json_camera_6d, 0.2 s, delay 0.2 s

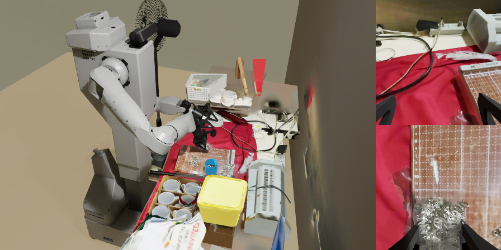R 100 125 2016, 39 71 58, -16 68 -72, 40. L 164 -10 2092, 87 49 -9, -36 50 -79, 89. Camera 1336, 0 -83 -56
{"right": {"position": [0.100, 0.125, 2.016], "rotation": [0.905, -0.189, -0.380, -0.160, 0.678, -0.718], "gripper": 0.040}, "left": {"position": [0.164, -0.010, 2.092], "rotation": [0.345, -0.715, -0.608, -0.362, 0.496, -0.789], "gripper": 0.089}}

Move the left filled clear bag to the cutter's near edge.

{"right": {"position": [0.040, 0.114, 2.021], "rotation": [0.912, -0.165, -0.375, -0.146, 0.724, -0.674], "gripper": 0.000}, "left": {"position": [0.164, -0.010, 2.092], "rotation": [0.345, -0.715, -0.608, -0.362, 0.496, -0.789], "gripper": 0.089}}
